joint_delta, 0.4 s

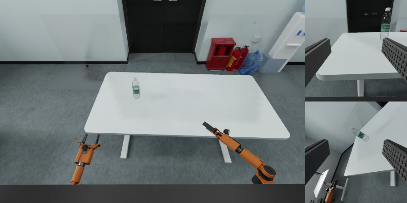R joints 92 -71 -89 -70 115 44 -48, 497 -297 302, 80 58 -16, 21 -52 -83, 73. L joints -96 -90 122 -11 -29 -74 5, 538 403 123, 100 -6 0, -6 -100 -1, 72. Torso joints 137. Base. Camera 56 0 1004, 66 0 -75, 0 -100 0

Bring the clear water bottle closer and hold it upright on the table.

R487510502441497497568500 L504522626491381443501500 T460 B500500500
